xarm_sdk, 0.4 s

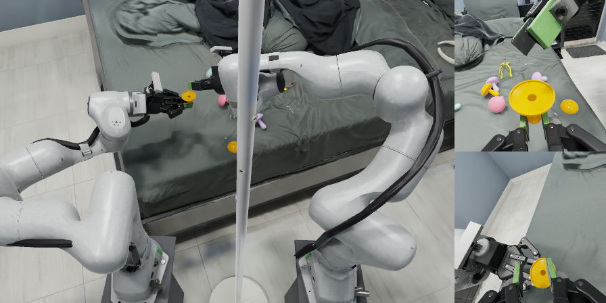R 529 150 288, 39 81 -45, 67 -58 -46, 36. L 526 180 193, 32 -90 -31, -94 -34 3, 21. Camera -313 -7 1138, 55 3 -83, 4 -100 -1
right.set_servo_cartesian([529.3, 150.2, 287.8, -134.1, -50.0, 11.0])
right.set_gripper_position(347)
left.set_servo_cartesian([526.2, 180.1, 193.1, 174.9, -72.0, -65.1])
left.set_gripper_position(200)

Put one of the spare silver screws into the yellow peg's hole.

right.set_servo_cartesian([530.4, 150.6, 291.2, -140.4, -38.2, 3.4])
right.set_gripper_position(457)
left.set_gripper_position(4)
